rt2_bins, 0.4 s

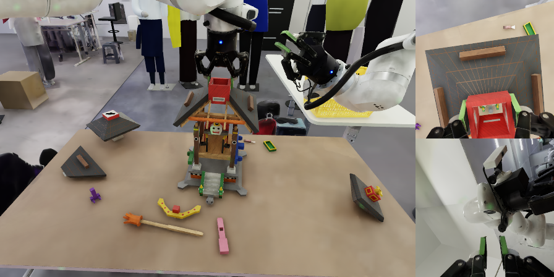R 501 -156 457, -12 85 51, -26 47 -84, 23. L 540 -8 326, 25 -3 -97, -11 -99 1, 61. Camera -101 18 577, 82 1 -57, 3 -100 2

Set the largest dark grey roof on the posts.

0 128 128 128 128 128 128 189 128 128 126 128 128 128 193
